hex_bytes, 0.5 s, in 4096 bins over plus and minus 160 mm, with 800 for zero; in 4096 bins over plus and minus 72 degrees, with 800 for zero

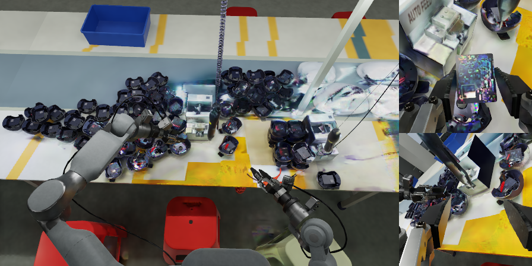R 225 943 366, -52 27 81, 68 71 19, 60. L -80 1028 560, 69 69 20, 44 -18 -88, 40. Camera 1148, 0 87 49, 100 0 0

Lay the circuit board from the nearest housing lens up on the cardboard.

5EE5AEB00945756B02AEF93FB5874E685B066E8B9B
